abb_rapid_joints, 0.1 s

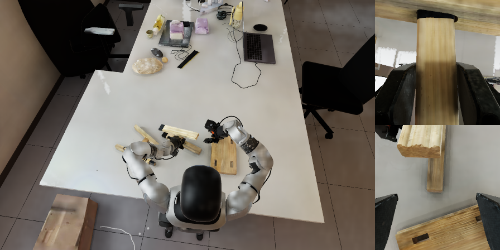R joints -81 -46 50 4 45 73 52, 326 -33 192, 17 54 -83, 94 -33 -2, 58. L joints -83 55 -124 -7 62 17 -13, 366 91 61, 68 -38 -63, 35 92 -17, 26. Camera -146 40 1057, 52 3 -86, 9 -100 3
T_ROB_R: MoveAbsJ [-81.4,-46.0,49.5,3.9,45.4,72.6,52.4], vmax, fine, tool0;
T_ROB_R: g_MoveTo 58.3;
T_ROB_L: MoveAbsJ [-83.4,55.4,-124.0,-6.9,61.6,16.7,-13.2], vmax, fine, tool0;
T_ROB_L: g_MoveTo 25.7;

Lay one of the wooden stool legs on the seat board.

T_ROB_R: MoveAbsJ [-82.7,-42.6,49.0,5.6,45.6,74.7,50.4], vmax, fine, tool0;
T_ROB_R: g_MoveTo 58.0;
T_ROB_L: MoveAbsJ [-82.5,55.2,-124.6,-6.1,61.3,16.6,-13.6], vmax, fine, tool0;
T_ROB_L: g_MoveTo 0.0;
